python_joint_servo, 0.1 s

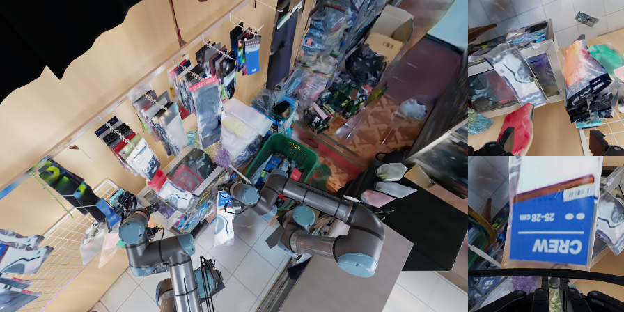R joints 120 -115 127 -133 -102 55, 328 -25 302, 54 7 -84, 38 87 32, 16. L joints 73 -126 112 -104 -83 -15, 376 364 426, 48 -2 -88, 1 100 -1, 88. Camera -45 150 1501, 37 -22 -90, -52 -86 0
right.servo_j([2.092, -2.005, 2.222, -2.326, -1.773, 0.953])
right.gripper.move(0.016)
left.servo_j([1.274, -2.200, 1.957, -1.814, -1.444, -0.262])
left.gripper.move(0.088)

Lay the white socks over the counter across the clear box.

right.servo_j([2.011, -1.977, 2.336, -2.248, -1.644, 1.265])
right.gripper.move(0.000)
